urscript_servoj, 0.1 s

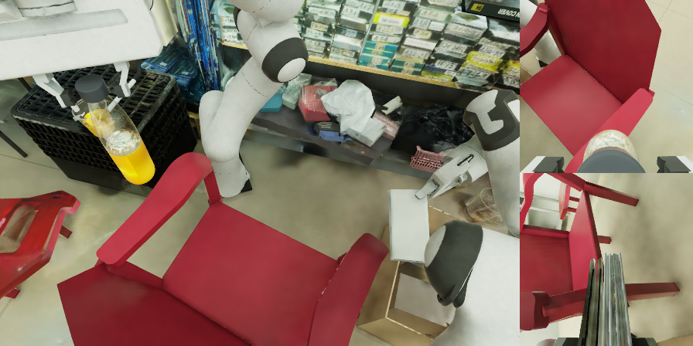R joints -47 22 -25 -95 34 56 -23, 345 -83 356, -89 0 -45, 45 5 -89, 25. L joints -97 -40 22 -91 36 62 -13, -232 177 744, -7 -30 -95, -97 24 0, 54. Camera -191 -177 997, 28 47 -84, 87 -50 1
servoj([-0.8162, 0.3872, -0.4308, -1.6593, 0.5977, 0.9773, -0.4064]) # right
rq_move(174) # right
servoj([-1.6959, -0.6904, 0.3791, -1.5799, 0.6210, 1.0889, -0.2238]) # left
rq_move(79) # left

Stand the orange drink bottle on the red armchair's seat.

servoj([-0.8246, 0.3373, -0.4314, -1.6938, 0.4479, 0.9347, -0.5594]) # right
rq_move(255) # right
servoj([-1.6602, -0.6382, 0.4492, -1.5287, 0.6529, 1.0930, -0.2718]) # left
rq_move(212) # left
